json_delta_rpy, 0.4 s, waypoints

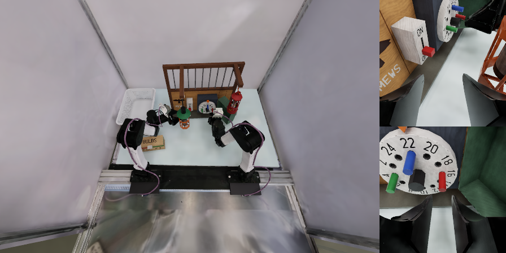R 416 -135 115, 100 3 -5, 3 -100 -2, 28. L 391 106 141, 45 -89 1, -89 -45 -1, 60. Camera -180 7 961, 50 2 -86, 1 -100 -2

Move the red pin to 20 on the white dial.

{"right": {"position": {"x": 0.1, "y": -0.9, "z": 5.3}, "rotation": {"roll": -0.5, "pitch": -1.1, "yaw": 0.2}, "grip": 0.34}, "left": {"position": {"x": 0.5, "y": -0.1, "z": 0.9}, "rotation": {"roll": 0.0, "pitch": 0.4, "yaw": 0.3}}}
